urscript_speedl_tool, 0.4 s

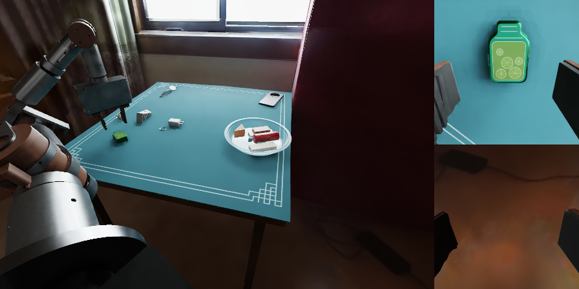R 728 803 60, 48 69 54, 77 -3 -64, 72. L -365 364 632, 0 100 0, 76 0 65, 61. Base. Head 41 37. Camera 439, -1 59 81, 100 1 0

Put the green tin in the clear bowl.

speedl(in_tool([0.000, 0.000, 0.000, 0.00, 0.00, 0.00]), a=5) # right
rq_move(0) # right
speedl(in_tool([-0.001, -0.001, 0.008, 0.00, -0.01, 0.01]), a=5) # left
rq_move(43) # left
set_base([0.000, 0.000, 0.000])
set_head([0.00, 0.00])
